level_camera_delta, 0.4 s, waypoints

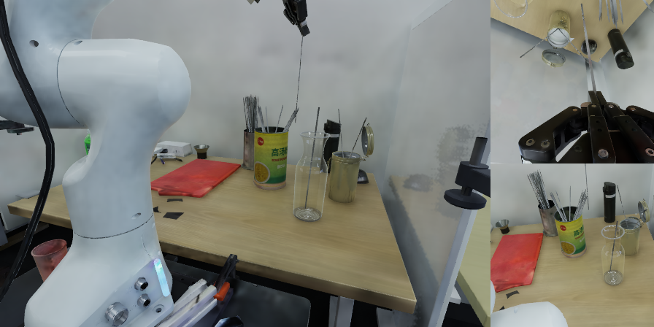R 179 -143 859, 49 87 7, -15 0 99, 4. Camera 386, 0 31 95, 100 0 0

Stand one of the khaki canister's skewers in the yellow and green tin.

R484517579494492521496
